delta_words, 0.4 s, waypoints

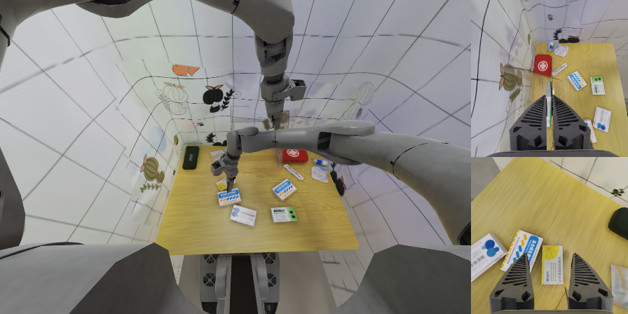R -73 693 337, -25 96 -11, -55 -5 83, 112. L 183 403 469, 27 95 15, 3 14 -99, 13. Base. Head 0 53. Camera 745, 0 80 60, 100 0 0

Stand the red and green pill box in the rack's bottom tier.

R right 19 up 8 away 21 tipaway 1 cw 1 tipright 6 open 1 L right 0 close 3 B500500500
